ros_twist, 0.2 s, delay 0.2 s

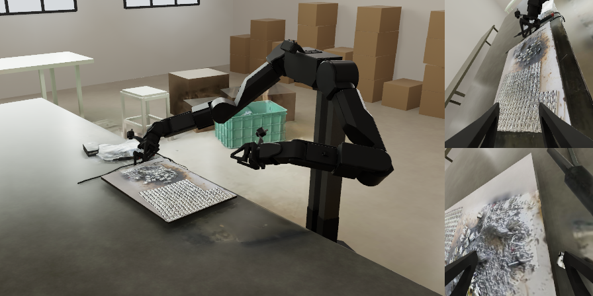R 663 -209 50, 52 61 -59, 27 -78 -56, 99. L 393 198 181, 65 -70 -28, -67 -37 -64, 46. Camera 991 1683 803, -32 -88 -34, -94 34 0

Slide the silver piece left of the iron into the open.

right_twist: {linear: {x: 0.002, y: 0.010, z: -0.026}, angular: {x: 0.00, y: -0.02, z: -0.01}}
right_gripper: {position: 0.100}
left_twist: {linear: {x: 0.000, y: 0.000, z: 0.000}, angular: {x: 0.00, y: 0.00, z: 0.00}}
left_gripper: {position: 0.046}
